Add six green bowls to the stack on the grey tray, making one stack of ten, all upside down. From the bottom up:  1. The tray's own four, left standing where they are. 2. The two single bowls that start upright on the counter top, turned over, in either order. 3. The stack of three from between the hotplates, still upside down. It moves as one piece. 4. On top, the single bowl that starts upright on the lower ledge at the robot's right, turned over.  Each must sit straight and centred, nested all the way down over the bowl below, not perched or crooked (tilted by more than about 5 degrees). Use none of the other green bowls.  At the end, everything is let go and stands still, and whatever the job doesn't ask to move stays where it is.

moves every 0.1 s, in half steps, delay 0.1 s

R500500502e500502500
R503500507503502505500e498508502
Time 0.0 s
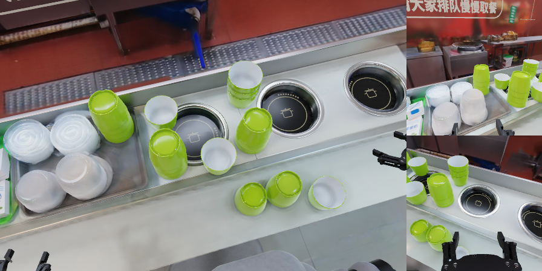C566 R610674321453558567581499559071e639686215 L403675261509527596600500490071e450696150

R505498513503504513500e495518505
R508498520506504520500e494528509
R508498528507506524500e491536514
R509500535508508528500e488544518
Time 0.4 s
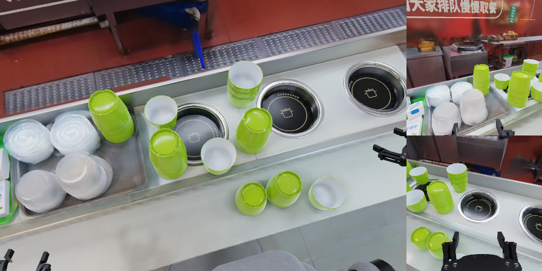C566 R611674325448549570582507556071e638691217 L403675261509527596600500490071e450696150

R509500541509508533500e485550523
R508500549510506537500e481556531
R504502556509506543500e477558538
R498504563508506547500e474560545
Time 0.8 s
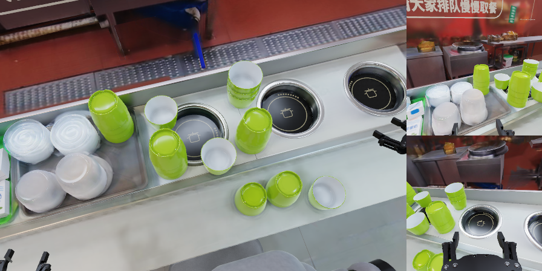C566 R612674334442533575582522553071e635699221 L403675261509527596600500490071e450696150

R491506570506506546500e470562553
R479508577504504548500e466560562
R465508582501500549500e464556572
R451506590499496551500e460550579
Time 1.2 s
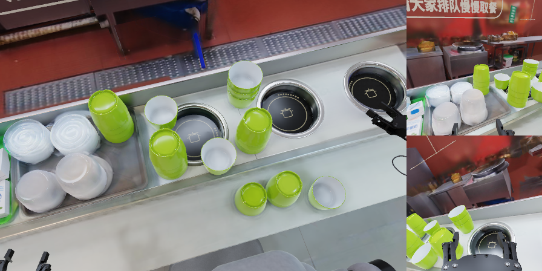C566 R608677351438508578570551551071e628712235 L403675261509527596600500490071e450696150

R434502594495494548500e458544587
R415500596492490545500e455536592
R395492593491484541500e452526598
R378486590488482536500e451516602
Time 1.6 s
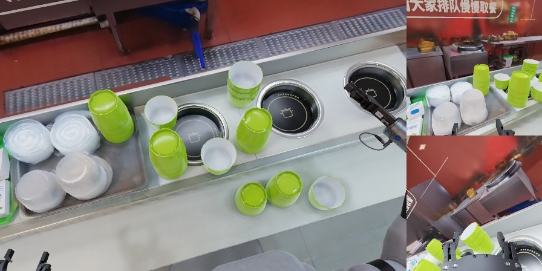C566 R592678370433491574546573550071e619719252 L403675261509527596600500490071e450696150

R361476582487478532500e449506601
R347470572485476523500e448494603
R339464560484474517500e451482602
R332456545485472511500e452472596
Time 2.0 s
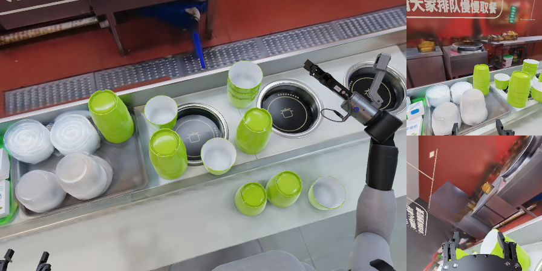C566 R566675384425488565526585546071e611720269 L403675261509527596600500490071e450696150

R333456531485472505500e453464592
R338454517488472499500e455458584
R347458505489474493500e458452577
R360462495490478490500e462448569
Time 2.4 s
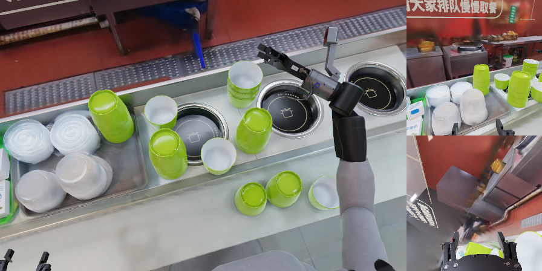C566 R529668390413494549516591538071e601711289 L403675261509527596600500490071e450696150

R374466488491480486500e466446562
R389472483493482484500e469446555
R407474483496486483500e474448545
R424482483496488483500e475452538
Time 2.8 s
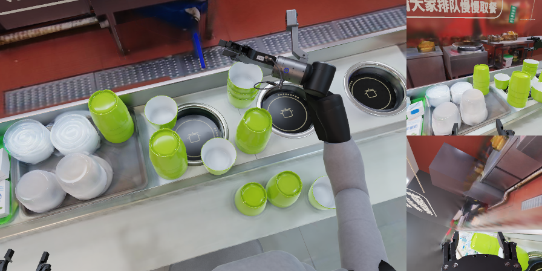C566 R506664387408508538522592534071e595701299 L403675261509527596600500490071e450696150

R438484484497490485500e479458530
R454488488499492487500e485466523
R467490491500496492500e490474516
R481494494e494486509
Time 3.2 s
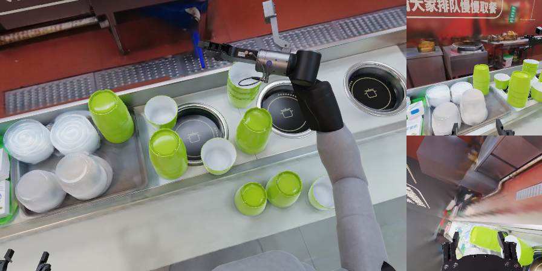C566 R497661385407517533528590534071e592695304 L403675261509527596600500490071e450696150

R490498498e497494503
R496500499
hold
hold
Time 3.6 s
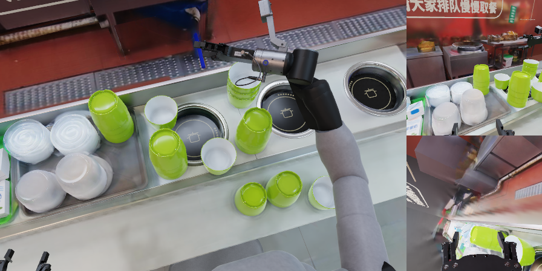C566 R496661384407517532528590534071e591693305 L403675261509527596600500490071e450696150

hold
R490506498498498498500e497494503
R469522491498494489500e488488508
R445544482498492479500e477482513
R420564472498488471500e465476517
R409582465500486463500e456466521
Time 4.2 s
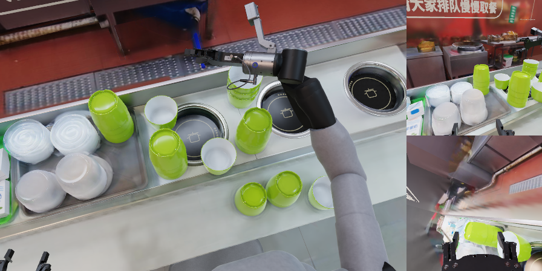C566 R488669382408527528536587534071e588691307 L403675261509527596600500490071e450696150

R408592461502486455500e452458522
R418598461505486450500e446452521
R436598465510486447500e445448518
R456594476515490444500e447444515
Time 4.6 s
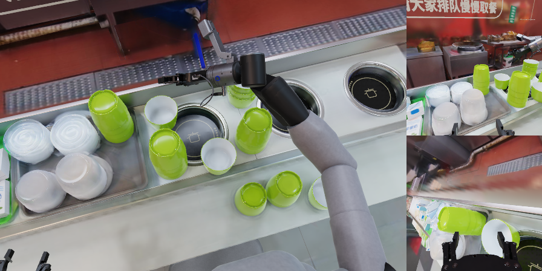C566 R470692374423560520562567541071e578681311 L403675261509527596600500490071e450696150

R477582491518494445500e448442511
R497566503522496448500e454446506
R511550515521498453500e458450503
R516532518519500461500e465456500
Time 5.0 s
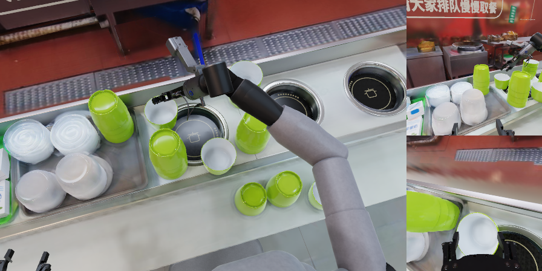C566 R469708374449581528580533549071e569671313 L403675261509527596600500490071e450696150

R518516520517500471500e474466498
R511506513510500482500e484480498
R505502505504500493500e492490500
hold
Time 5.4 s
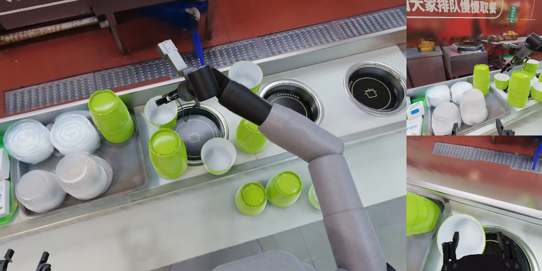C566 R471710377461585535584518551071e565666313 L403675261509527596600500490071e450696150

hold
hold
hold
R503506503500500500490
R507514506500500500490
